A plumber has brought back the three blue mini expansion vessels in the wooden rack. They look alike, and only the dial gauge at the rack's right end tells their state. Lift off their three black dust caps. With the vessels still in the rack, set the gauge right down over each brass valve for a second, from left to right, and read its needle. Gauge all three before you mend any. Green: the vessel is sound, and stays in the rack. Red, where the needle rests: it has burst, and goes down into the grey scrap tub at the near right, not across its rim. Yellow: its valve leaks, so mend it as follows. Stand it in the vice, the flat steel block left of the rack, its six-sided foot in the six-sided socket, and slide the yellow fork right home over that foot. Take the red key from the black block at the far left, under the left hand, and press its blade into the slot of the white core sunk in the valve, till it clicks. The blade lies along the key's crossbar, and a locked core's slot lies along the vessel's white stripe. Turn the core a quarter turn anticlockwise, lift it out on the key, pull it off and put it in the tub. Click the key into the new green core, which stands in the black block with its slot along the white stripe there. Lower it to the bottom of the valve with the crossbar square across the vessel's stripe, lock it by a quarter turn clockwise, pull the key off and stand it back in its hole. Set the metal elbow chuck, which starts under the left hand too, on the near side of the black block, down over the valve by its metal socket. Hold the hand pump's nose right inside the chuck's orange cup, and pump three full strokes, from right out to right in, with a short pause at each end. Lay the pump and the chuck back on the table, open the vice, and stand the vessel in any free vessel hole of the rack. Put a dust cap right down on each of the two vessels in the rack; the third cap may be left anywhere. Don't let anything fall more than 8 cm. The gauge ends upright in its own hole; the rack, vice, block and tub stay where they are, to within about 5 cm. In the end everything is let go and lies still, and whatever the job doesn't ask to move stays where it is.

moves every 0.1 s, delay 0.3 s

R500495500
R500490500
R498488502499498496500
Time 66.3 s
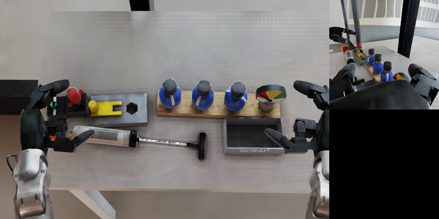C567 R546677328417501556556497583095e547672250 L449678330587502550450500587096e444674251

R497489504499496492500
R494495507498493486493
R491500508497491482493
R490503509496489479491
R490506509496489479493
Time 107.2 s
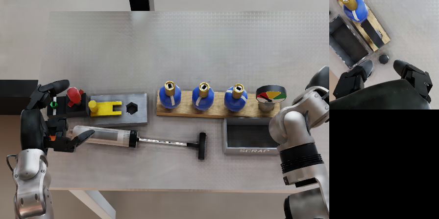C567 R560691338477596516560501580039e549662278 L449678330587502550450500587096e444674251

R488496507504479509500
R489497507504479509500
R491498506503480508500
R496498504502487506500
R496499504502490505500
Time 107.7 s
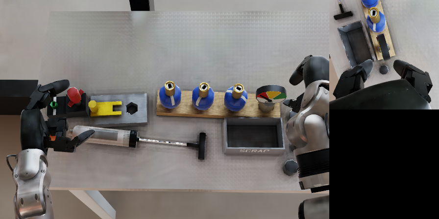C567 R554688341463592509530503595039e554661276 L449678330587502550450500587096e444674251

R497498505503491505500
R499498505503492505500
R501500503502496504500
R503502503502499503500
R504503502
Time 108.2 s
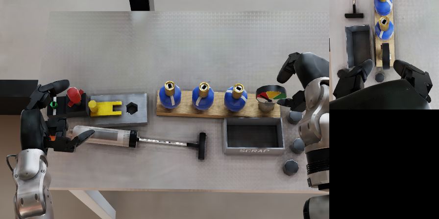C567 R550690343456590501508503600039e555660276 L449678330587502550450500587096e444674251

R503501502
R502499502
R502498502
R502497502
R502497502
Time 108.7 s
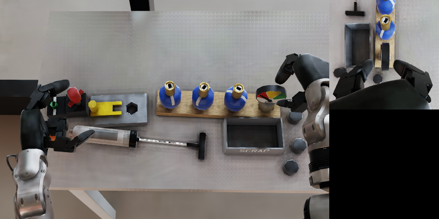C567 R550692343455589500504502600039e555659276 L449678330587502550450500587096e444674251

R502496502
R502497502
R501498501
hold
hold
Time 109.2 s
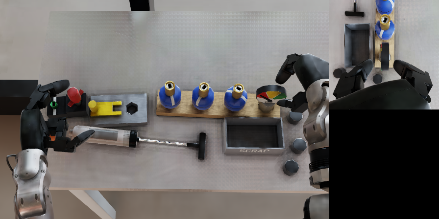C567 R550692343454589501505501600039e555659276 L449678330587502550450500587096e444674251

hold
R500504500
R500509500
R500515500
R500517500
R499515500
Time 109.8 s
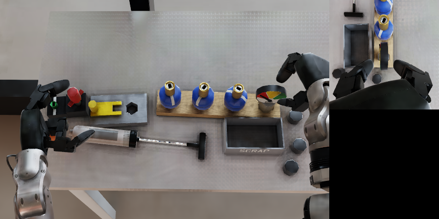C567 R551692344453588502506501600039e555659277 L449678330587502550450500587096e444674251

R499513499
R498510499
R498509499
R498509500
R498510500
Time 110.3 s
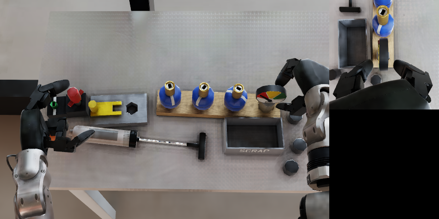C567 R551697344453588503506500600039e554660277 L449678330587502550450500587096e444674251

R498509499
R498506498
R498503499
R498503499499499500463
R498503499499499500463
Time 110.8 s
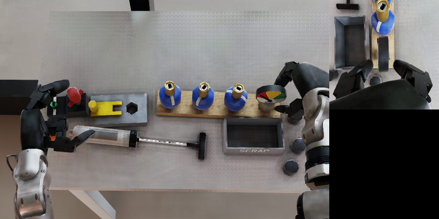C567 R551700344453588503506500600039e553660278 L449678330587502550450500587096e444674251

R498502499499499500475
R498501499499499499489
R499501499499500500489
R499501499499500500489
hold
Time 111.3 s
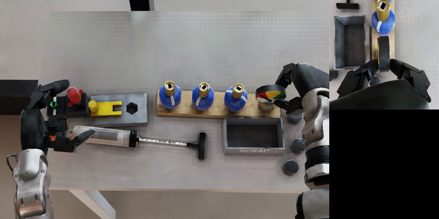C567 R551701344453588502506501600015e553660278 L449678330587502550450500587096e444674251

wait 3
R500495499
R500488500
R501482500
R502477502
R502476503
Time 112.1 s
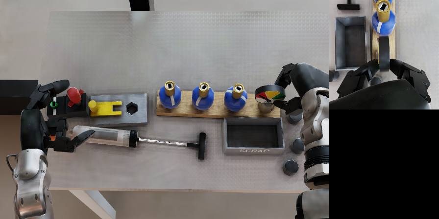C567 R550701343453588501506503600015e553660278 L449678330587502550450500587096e444674251

R503476503
R505466503503501499490
R506456502503501499490
R503446503503501499490
R499441503
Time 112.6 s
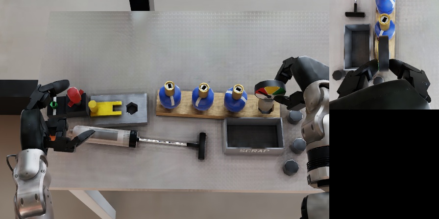C567 R549693343452588499505504600015e555659277 L449678330587502550450500587096e444674251

R482446505503500499490
R467456504503500499490
R459475504502499499490
R460488504502499499490
R463495504502499499490
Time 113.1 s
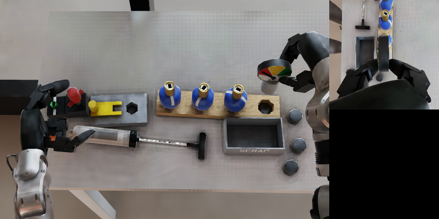C567 R545672344452588499503503600015e557655279 L449678330587502550450500587096e444674251

R477495504
R476495504502500498490
R471495505503499498490
R462495506503498499490
R478497506
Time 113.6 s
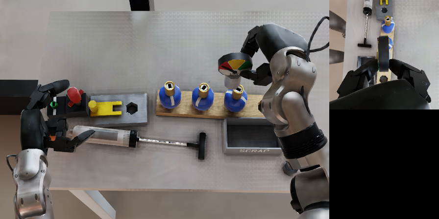C567 R528669344452588497500503600015e549655285 L449678330587502550450500587096e444674251

R477497506502501498490
R473496507503500498490
R465496507503499498490
R479497506503500498490
R483498506502501498490
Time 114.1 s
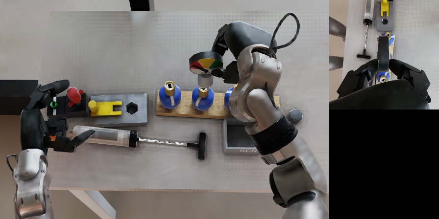C567 R513669345452588495495503600015e542654289 L449678330587502550450500587096e444674251

R484497506503501498490
R483497506
R490502506503501499490
R494505505503501499490
R494505505
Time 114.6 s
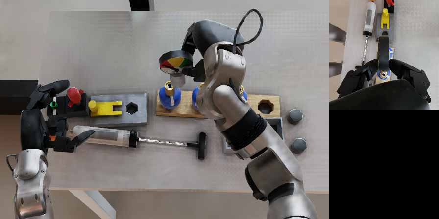C567 R501669346452588493493504600015e533653292 L449678330587502550450500587096e444674251

R497503504
R500503504
R502504504
R501505504
R501505503
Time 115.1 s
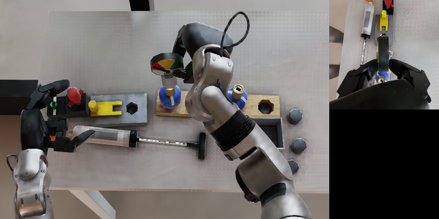C567 R498672347453588494493503600015e530654291 L449678330587502550450500587096e444674251

R501504503
R501501503
R501498504
R501497504
R501497503
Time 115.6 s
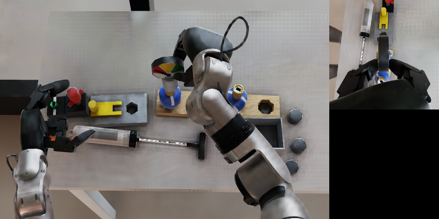C567 R498675347453588494493503600015e530655290 L449678330587502550450500587096e444674251

R501497503
R501497503
R501497503
R500497502
R500498502
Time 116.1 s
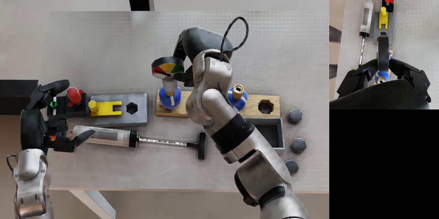C567 R498675347453588494493503600015e529655290 L449678330587502550450500587096e444674251

R500498501
hold
hold
hold
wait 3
R500503499498500503490
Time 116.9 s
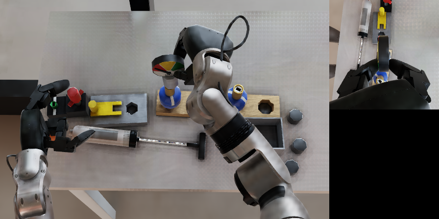C567 R498674348453588496494501600015e529655290 L449678330587502550450500587096e444674251

R500505498497501506490
R500505498497501505490
R499504498498501503490
R499502499
R499502499
R500502499
R500502499
R500502499
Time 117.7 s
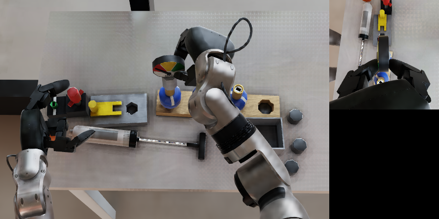C567 R498675347450586495495503600015e529655290 L449678330587502550450500587096e444674251

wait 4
R500500501
hold
R500502501
R500504501
R500506501
R500508500
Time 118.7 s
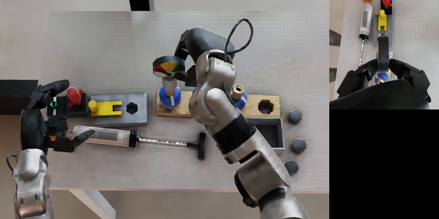C567 R499676347449586495495503600015e529656290 L449678330587502550450500587096e444674251

R500505500
R500503500
hold
hold
R500505500
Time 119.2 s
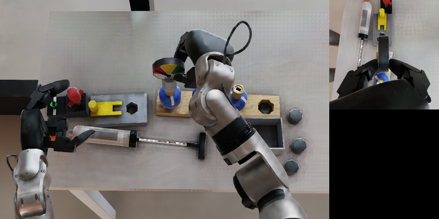C567 R498678347449586495495503600015e529656289 L449678330587502550450500587096e444674251

R500508500
R500509500
R500509500
R500509500
R500509500
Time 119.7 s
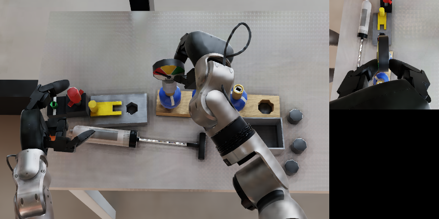C567 R498679347449586495495503600015e529657289 L449678330587502550450500587096e444674251

R500506500
R500504500
hold
hold
hold
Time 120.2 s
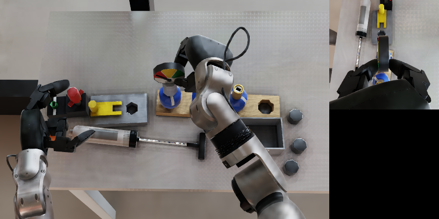C567 R499682347449586495495503600015e529658288 L449678330587502550450500587096e444674251

hold
hold
hold
hold
hold
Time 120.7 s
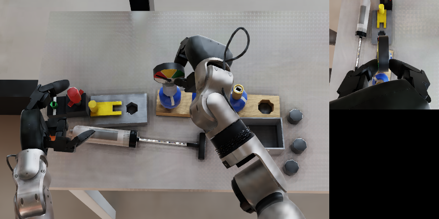C567 R498682347449586495495503600015e529658288 L449678330587502550450500587096e444674251

hold
hold
hold
hold
hold
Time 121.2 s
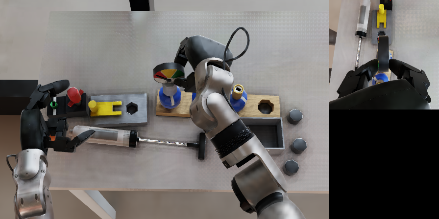C567 R498682348449586495495503600015e529658288 L449678330587502550450500587096e444674251

hold
R500494500
R500487500
R500481500
R500477501
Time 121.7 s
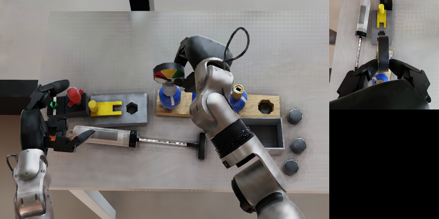C567 R498682347449586495495503600015e529658288 L449678330587502550450500587096e444674251

R499475501
R499475501
R500476502
R502479502
R506485501
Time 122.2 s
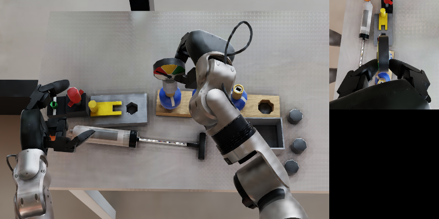C567 R499677347449586493495505600015e529656290 L449678330587502550450500587096e444674251

R509489501502501500490
R521491500502502500490
R530494499502503500490
R526494500502503500490
R519492500503502501490
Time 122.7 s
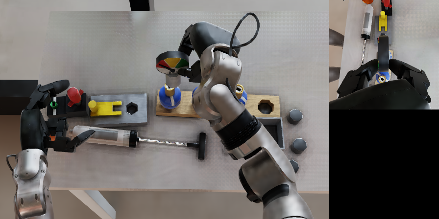C567 R501672347449586494496505600015e532654291 L449678330587502550450500587096e444674251

R517493501
R521494501502502500490
R513494501
R509497500
R507499501501501501490
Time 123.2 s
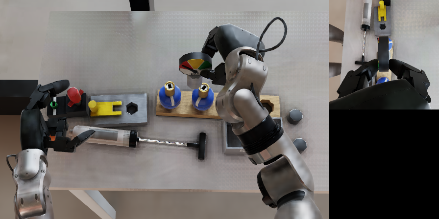C567 R512672346449586496500504600015e538656289 L449678330587502550450500587096e444674251

R508499501
R505500502
R504502502
R502503502
R501504502
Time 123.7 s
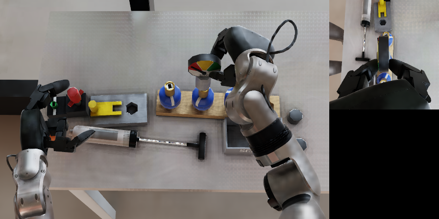C567 R515673346449586496501505600015e541657288 L449678330587502550450500587096e444674251

R501502502
R501499502
R501497502
R500497501
R500497501
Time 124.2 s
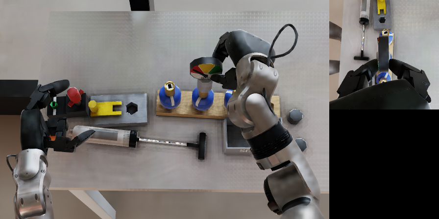C567 R516675346449586497501504600015e541658287 L449678330587502550450500587096e444674251

R500497501
R500497501
R500497501
R500498501
hold
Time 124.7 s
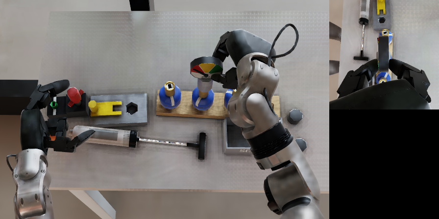C567 R516675346449586497502504600015e541658287 L449678330587502550450500587096e444674251

hold
R499501500
R499503499501499501490
R499503499
R499503499
R500502499
R500502499
R500502499
R500502499
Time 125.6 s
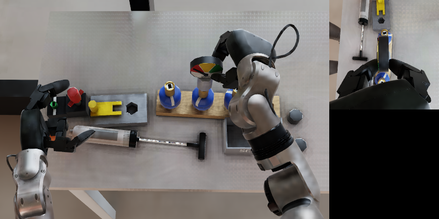C567 R516675346448586499501502600015e541658286 L449678330587502550450500587096e444674251

R500502499
R500502499
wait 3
R500502500499501500490
R500503501
R500503501
R501502501
hold
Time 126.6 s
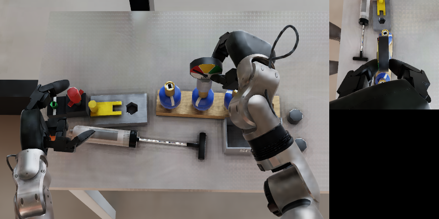C567 R516676346448585498501503600014e541658286 L449678330587502550450500587096e444674251

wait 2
R501500499
R501502499
R500503499
R500503500
R500503500
R500503500
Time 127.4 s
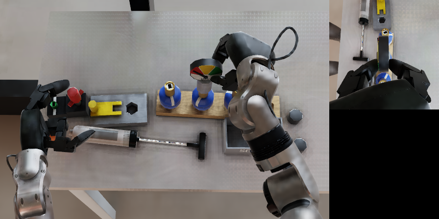C567 R516677346448585497502504600014e541659286 L449678330587502550450500587096e444674251

R500502500
hold
hold
hold
R500504500
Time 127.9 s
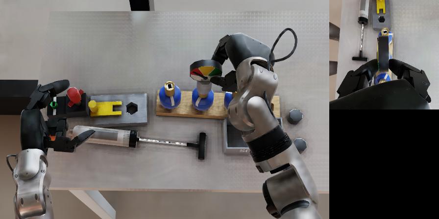C567 R516678346448585498502503600014e540659285 L449678330587502550450500587096e444674251

R500508500
R500509500
R500509500
R500508500
R500508500
R500506500
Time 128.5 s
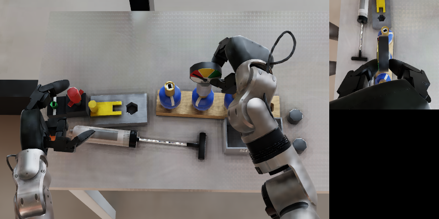C567 R516680346448585498502504600014e540660285 L449678330587502550450500587096e444674251

R500504500
hold
hold
hold
hold
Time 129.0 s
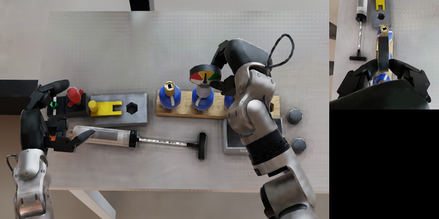C567 R516682346448585498502503600014e540661284 L449678330587502550450500587096e444674251

hold
hold
hold
hold
hold
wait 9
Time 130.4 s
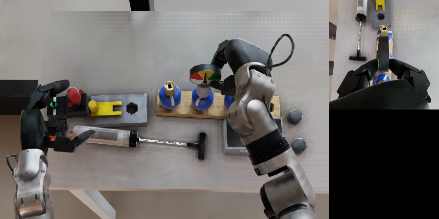C567 R516682346448585498502503600014e540661284 L449678330587502550450500587096e444674251

hold
hold
hold
hold
R500494499
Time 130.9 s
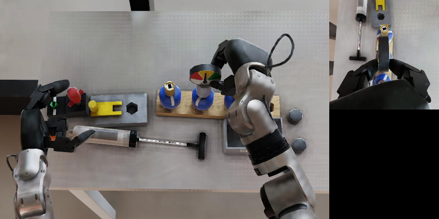C567 R516682346448585498501503600014e540661284 L449678330587502550450500587096e444674251

R500488499
R500482500
R501477502
R500471504504500499490
R500469504504500499490
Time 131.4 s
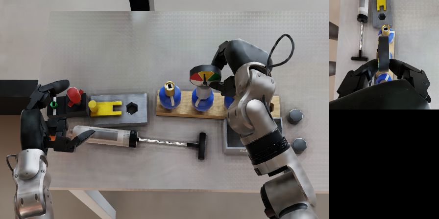C567 R516682345448585496502506600015e540660285 L449678330587502550450500587096e444674251

R501473504504500499490
R503476504504500500490
R507481504504500500490
R510484504504500500490
R522486504504500500490
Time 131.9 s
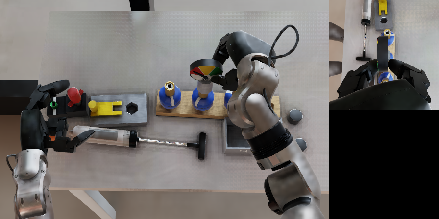C567 R516675345448586495502507600015e541658287 L449678330587502550450500587096e444674251

R529488503504499501490
R525489503504499501490
R520489503504499501490
R518489503504499501490
R520490503504500501490
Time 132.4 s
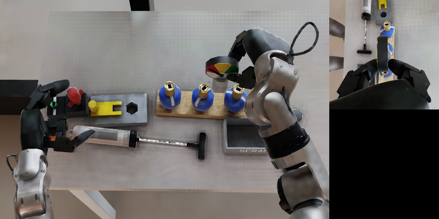C567 R524673345449586495503507600014e546656286 L449678330587502550450500587096e444674251

R514490503504500501490
R511493504504500501490
R510495504503500501490
R510496504503500500490
R507496504504500500490
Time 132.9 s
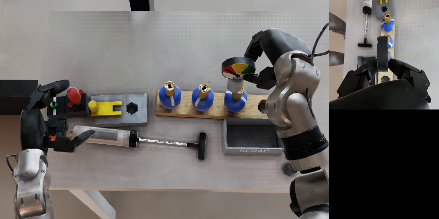C567 R531673344449586495502507600014e550656284 L449678330587502550450500587096e444674251

R505498504504501500490
R504499504504501500490
R502499504504501500490
R501497504504500501490
R501494505504500501490
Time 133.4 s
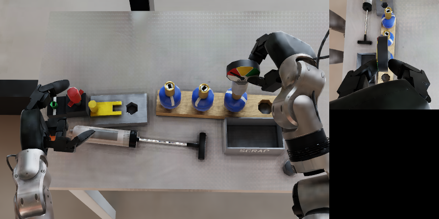C567 R533675344449586495502507600014e551657282 L449678330587502550450500587096e444674251

R502494504
R502494503
R502494503
R502494503
R502494503
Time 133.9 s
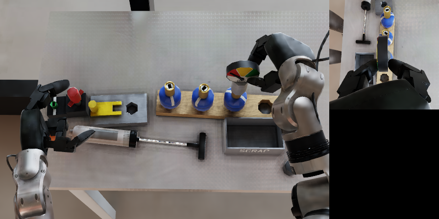C567 R533676344448586496501505600014e551658282 L449678330587502550450500587096e444674251

R501495502
R500496502
R500496501
R500497501
R500498501
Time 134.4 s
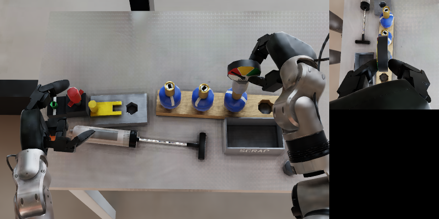C567 R534676345448585497502504600014e551658282 L449678330587502550450500587096e444674251

hold
hold
hold
hold
R500501499498500500490
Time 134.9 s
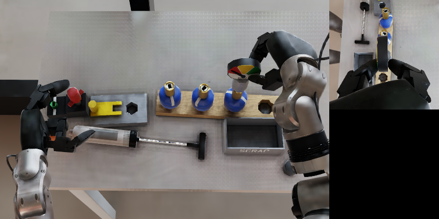C567 R533675345448585498502503600014e551657282 L449678330587502550450500587096e444674251

R500502497496499501490
R500502497496499501490
R499502498
R499501499
hold
R499502499
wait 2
